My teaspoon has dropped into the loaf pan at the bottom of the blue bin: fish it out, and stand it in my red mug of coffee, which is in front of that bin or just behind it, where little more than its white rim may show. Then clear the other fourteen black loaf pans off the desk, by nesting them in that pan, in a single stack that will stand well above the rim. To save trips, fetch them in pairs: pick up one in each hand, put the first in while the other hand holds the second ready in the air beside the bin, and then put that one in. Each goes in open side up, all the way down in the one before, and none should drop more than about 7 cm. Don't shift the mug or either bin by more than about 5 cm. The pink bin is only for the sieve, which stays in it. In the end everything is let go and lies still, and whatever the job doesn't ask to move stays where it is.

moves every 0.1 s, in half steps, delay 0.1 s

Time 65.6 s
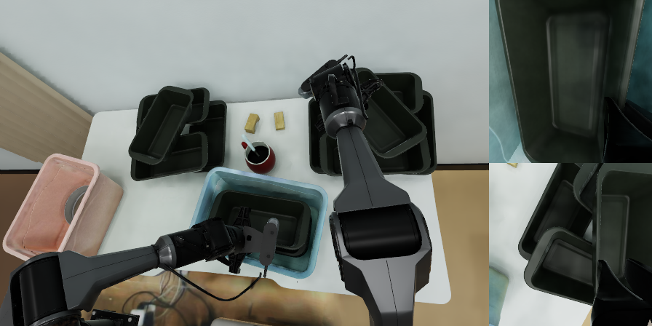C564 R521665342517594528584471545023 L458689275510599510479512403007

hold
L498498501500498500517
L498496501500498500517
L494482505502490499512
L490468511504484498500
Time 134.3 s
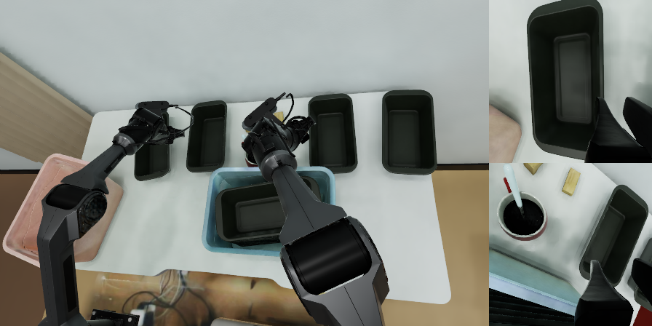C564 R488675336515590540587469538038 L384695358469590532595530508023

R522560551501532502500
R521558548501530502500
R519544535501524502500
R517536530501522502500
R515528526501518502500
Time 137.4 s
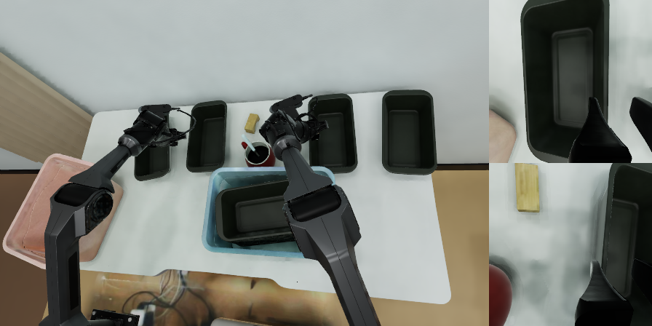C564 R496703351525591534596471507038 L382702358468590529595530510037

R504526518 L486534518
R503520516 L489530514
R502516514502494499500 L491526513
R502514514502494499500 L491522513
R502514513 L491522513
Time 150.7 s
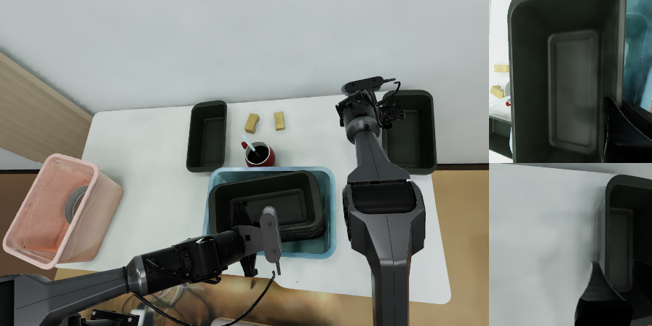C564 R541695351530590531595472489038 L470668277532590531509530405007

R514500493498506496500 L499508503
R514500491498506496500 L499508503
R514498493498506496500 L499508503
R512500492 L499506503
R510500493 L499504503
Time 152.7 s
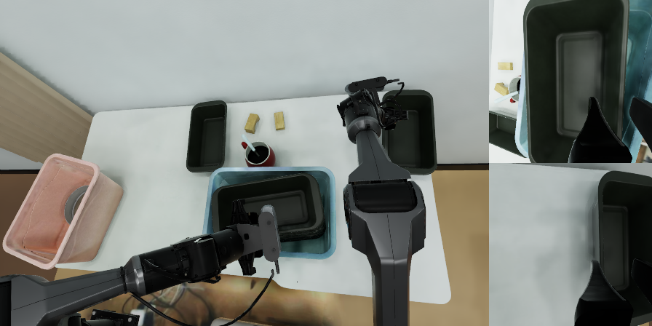C564 R543695350532590529595471486038 L468663278531589533510531406037

L416442520492476488500
L417470540490472489500
L427488546490472489500
L436494551491472486500
L444494558494472483500
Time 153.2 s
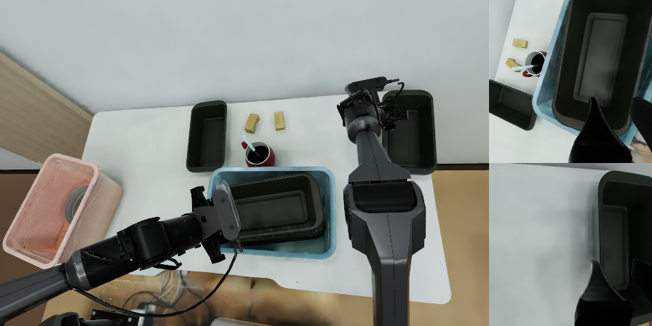C564 R543695350532590529595471486038 L453655284531588535528526408037

L453494558494474483500
L452496561494474483500
L452498563494474483500
L455498559494474483500
L454498562496474482500
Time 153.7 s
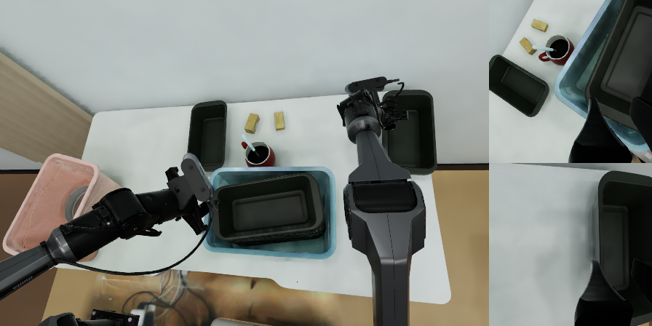C564 R543695350532590529595471486038 L442654298533587537549518415037

L454498566496472482500
L458498565496472482500
L456502565494472483500
L456506570494472483500
L457508567496474482500
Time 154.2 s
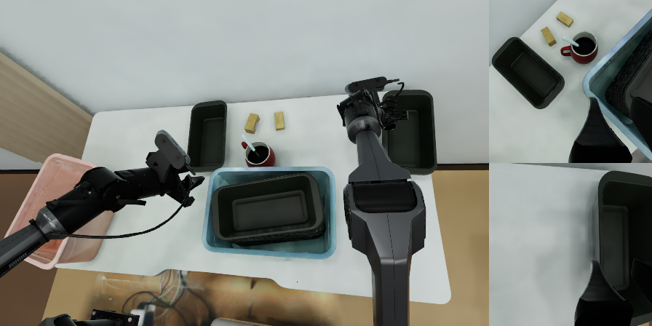C564 R543695350532590529595471486038 L432654310534585541567509426037

L457514567497474484500
L457518567497472484500
L457522567497472484500
L456530565497472484500
L455538564497472484500
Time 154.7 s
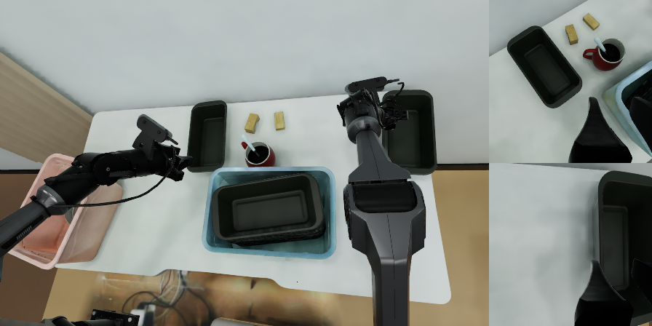C564 R543695350532590529595471486038 L421658325535583544581497442037

L453544565497472484500
L469530546498482487500
L470536543499482489500
L466544545499482489500
L462556549497478488500
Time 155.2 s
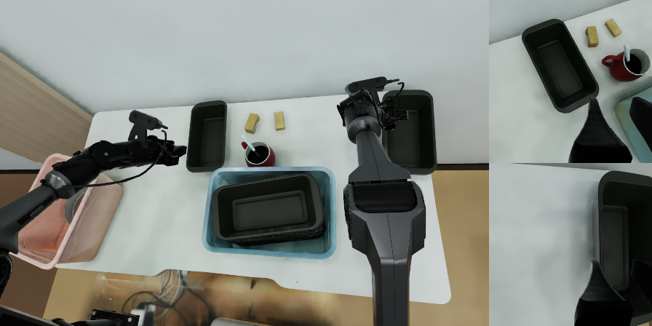C564 R543695350532590529595471486038 L414666334535581547588488455037

L467542538498482492500
L469544537498482492500
L466550541500482491500
L463562547499480489500
L468548535499484494500
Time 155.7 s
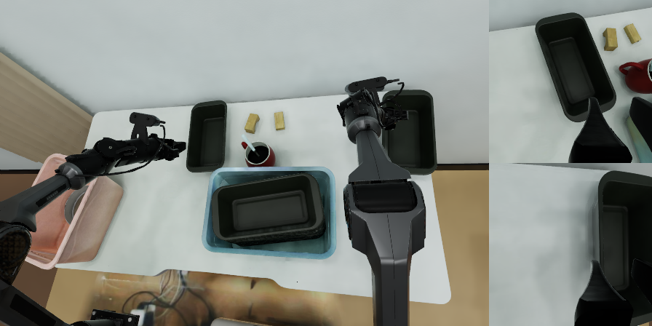C564 R543695350532590529595471486038 L408676341534580549592482465037

L468548535499484494500
L465550539498482492500
L464556540498482492500
L466548532498484492500
L471540527499486494500
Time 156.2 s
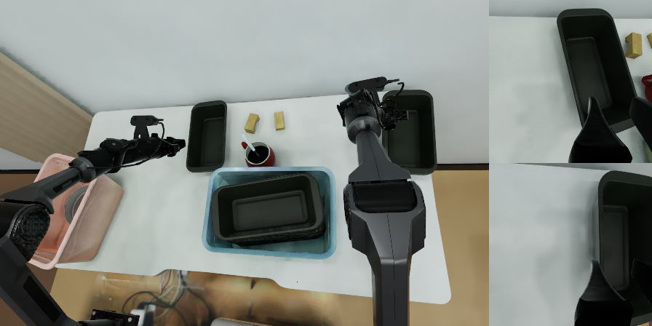C564 R543695350532590529595471486038 L402687348533580551594476476037

L476534525500488496500
L480530523500488496500
L480526518498490496500
L483522515498492496500
L485518514499492498500
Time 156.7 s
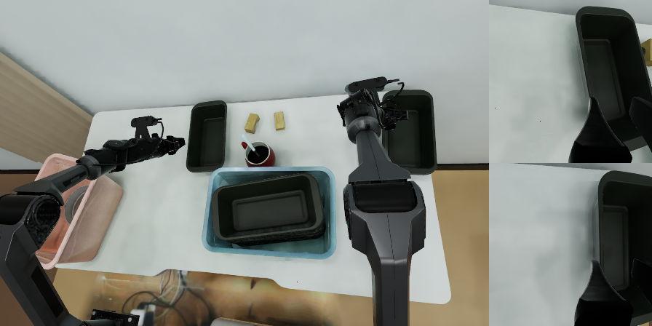C564 R543695350532590529595471486038 L397694353532579553595473483037

L487518511499494498500
L489518510498494496500
L487518511498494496500
L488516508499494498500
L492510506
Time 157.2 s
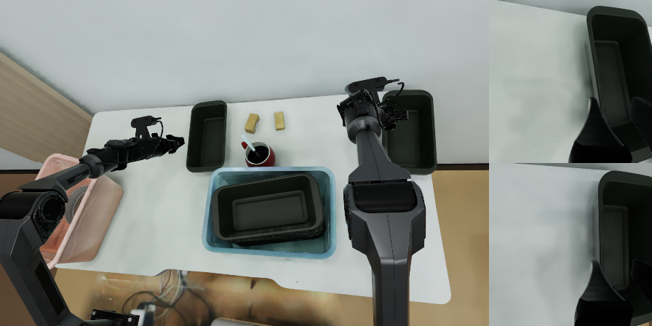C564 R543695350532590529595471486038 L396696354531579553595472486037

L495506503
L496504502
L496504502
L496504502
L496502502
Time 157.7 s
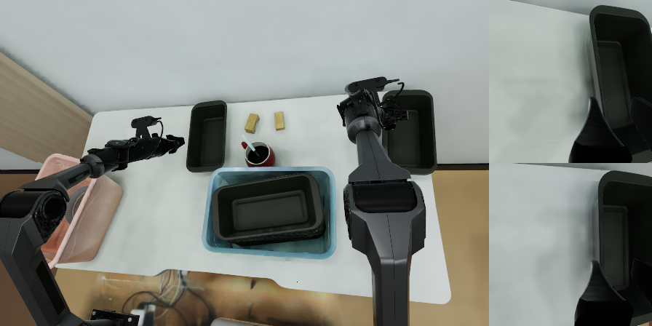C564 R543695350532590529595471486038 L396697355531579553595471487037

hold
hold
hold
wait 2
R510524497500498500500 L507522510
R517544498 L516540519
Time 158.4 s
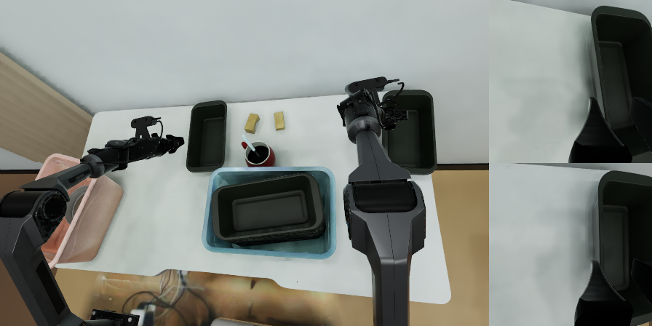C564 R543695350532590529595470486038 L395698355531579553595471488037

R517544498 L515538517
R518542505501498502500 L519536516
R517536512 L521528516
R515532517 L524526517
R512524521 L522524514
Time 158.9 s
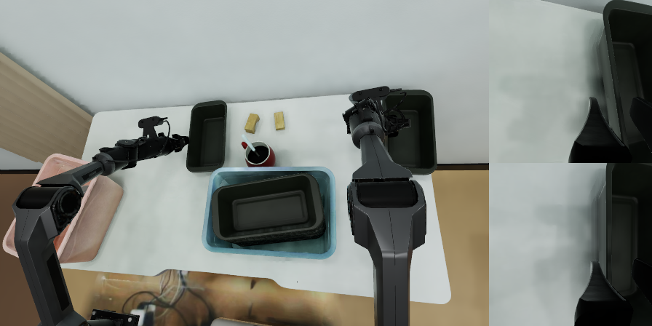C564 R546705348532591527595470487038 L396706360530579554595471489037

R510516520 L520520510
R507510519 L520516508500504500500
R507508519 L517514507
R507510519 L516514506
R509510518 L518514505
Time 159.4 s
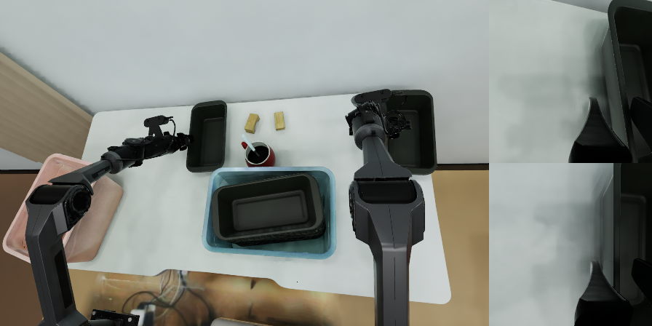C564 R547709350532591527595470487038 L397710363530578554595471489037

R508508516 L519510502
R505502515 L518506500
R502496514 L514502498
R500494513 L512500497
R502494513 L512500497
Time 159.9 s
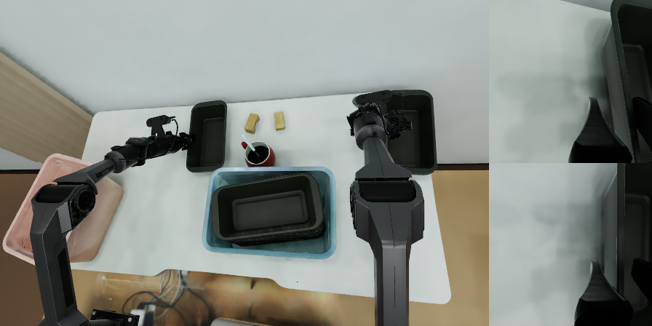C564 R548711350532591527595470487038 L398711363530578554595471489037

R502494513 L512500497
R500496509 L512500497
R500498504 L508500498
L504500498
hold
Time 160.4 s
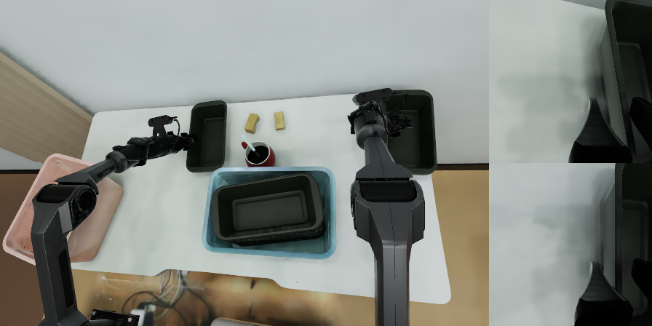C564 R548710352532590530595471487038 L400711363531579554595471488037

hold
hold
R500500500500500500462 L500500500500500500463
R500500500500500500462 L500500500500500500463
R500500500500500500478 L500500500500500500478
R500500500500500500494 L497502499500502500493
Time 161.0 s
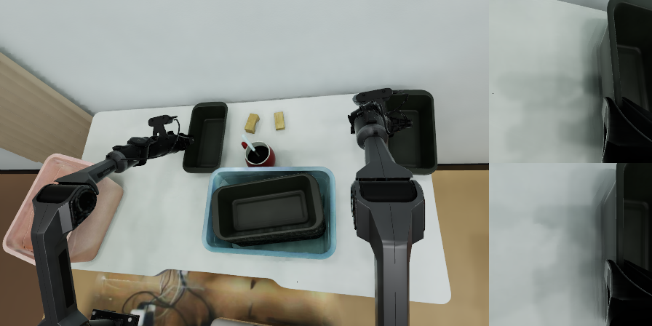C564 R548710352531590530595471487007 L400711363531578554595470489007

R500500500500500500494 L499502498500502500493
R500500500500500500494 L497502499501502502493
R498482492499498498494 L500476491501508502493
R498464486499496498494 L503452483501516502493
R496432473499492498494 L509412472500528500493
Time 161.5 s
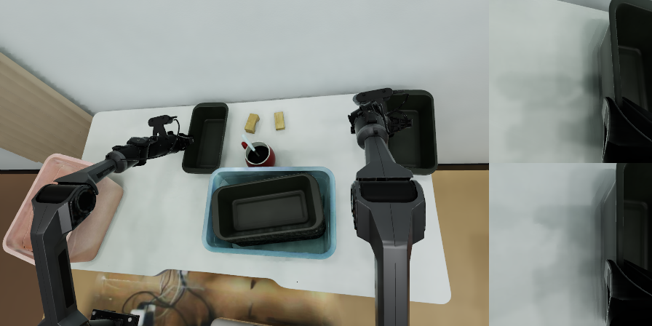C564 R548709351531590529595471488007 L400710361532579552595472485007

R494404469499490498494 L516376468504536498493
R494378474504488498494 L517350470505538496494
R495366476506488499494 L516344468504538494494
R497368470505488497494 L516348464502538495494
R497374466504490498494 L515354457500538496494
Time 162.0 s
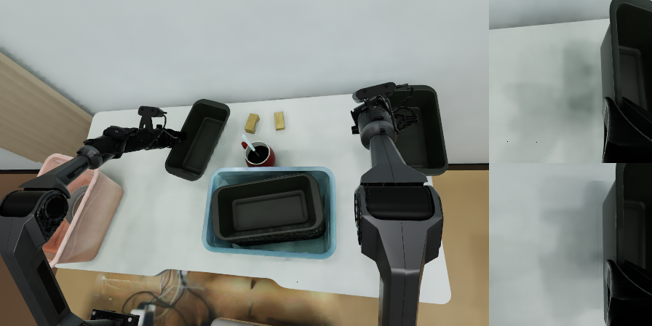C564 R547692344529591530596471494007 L403688355545578543587472460007

R498376463501490497494 L520356455500538496494
R497376461501490497494 L525354455500540496494
R496378455501488497494 L539362448500540496494
R494382450501486497494 L553374439500542496494
R492402446499484498494 L564404438500538496494
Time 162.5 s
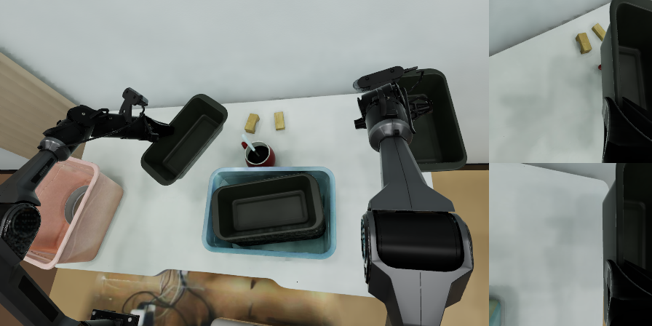C564 R545667336526590534596471502007 L409661345557578526569471434007

R491420444498484496494 L573428440500534496494
R491432444500484496494 L579442442503532496494
R494452461501490497494 L554456461503520496494
R493458457501488497494 L555464462503518496494
R490460447501484497494 L561472460500518496494
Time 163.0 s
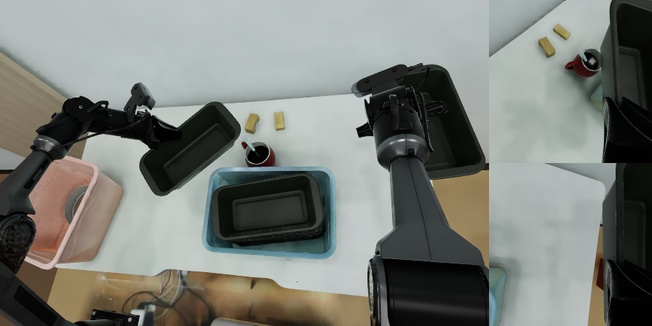C564 R543656327524591535595471511007 L421653335562577514554471421007

R488458437501480497494 L573476449500522496494
R492464460504486498494 L558478459498516496494
R490470460506484499494 L560478458500516496494
R487474451506482499494 L563478456500518496494
R485476436505478497494 L575478448500520496494
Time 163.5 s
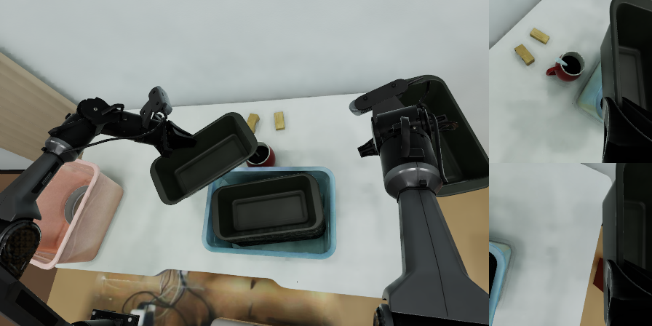C564 R541652315519591536593472522007 L433652328564577506543471414007

R488478457505484497494 L558478459500514496494
R488482457507482497494 L557478457500516496494
R487486451507480497494 L562478455500518496494
R484486439505478497494 L575478448500522496494
R489486459505484497494 L558478459498516496494
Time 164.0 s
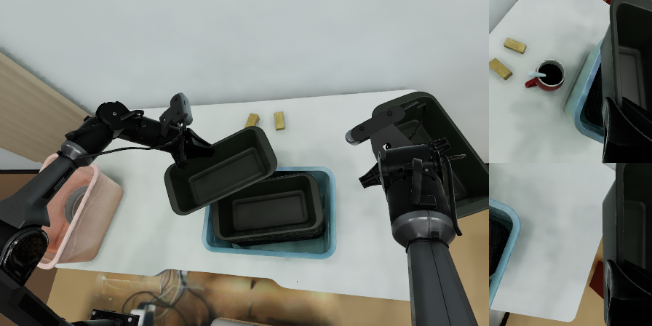C564 R538651302515591538590471533007 L445652319564576497530472409007

R488486457506484499494 L559480461498516496493
R486486451506482499494 L562484459498516496494
R484488439505478497494 L574486451499520498494
R486488458505484497494 L556486460498516496494
R487490455505482497494 L554500461499514498494
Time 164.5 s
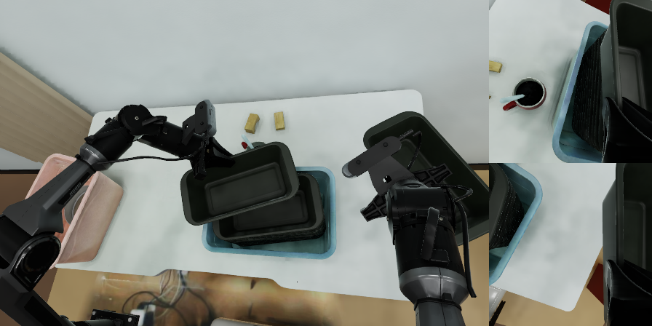C564 R535651292511591540586471543007 L457651312564576490518473405007

R487488449507480497494 L553512463500514500494
R485490441505478497494 L560518463501514502494
R487490460506484499494 L547510473503510501494
R489492468504488500494 L529514486504504500494
R491492471504488498494 L515518499504498500494
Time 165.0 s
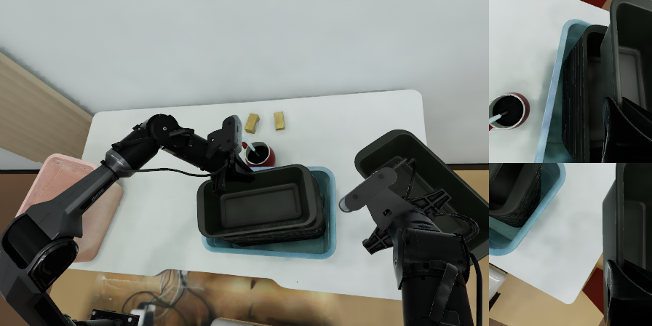C564 R533650281506590542580470552007 L466656304561578483508473404007

R492492470504490498494 L510522502505496502494
R493494472502490499494 L508524498
R494494478502492499494 L509518496
R493494481502494499494 L509514496503498501494
R495494485502494499494 L507510497
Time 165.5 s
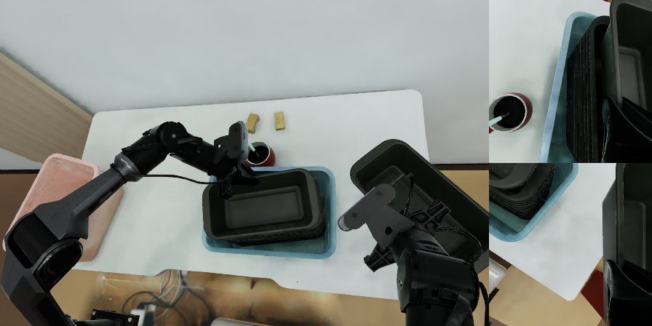C564 R531650276504590543577470557007 L466662305559579485508476403007

R495494485502494499494 L507508497
R495494485502494499494 L508510498500496500494
R496496487 L508508498
R498496492 L509502496
R498494496 L507496497
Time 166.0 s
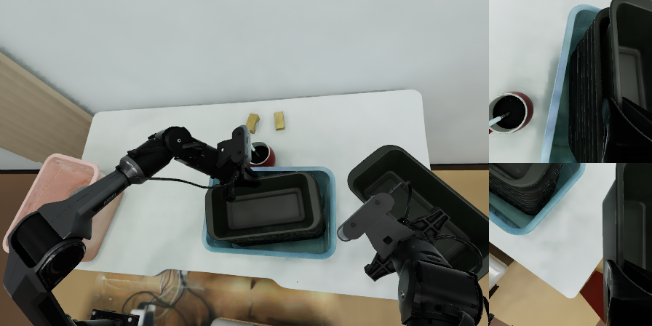C564 R531650273503590543575470559007 L467666305558580487509478403007

R499494498 L507492497
R497494499 L507490497
R497494499 L507490497
R497496499 L507492497
L506492499
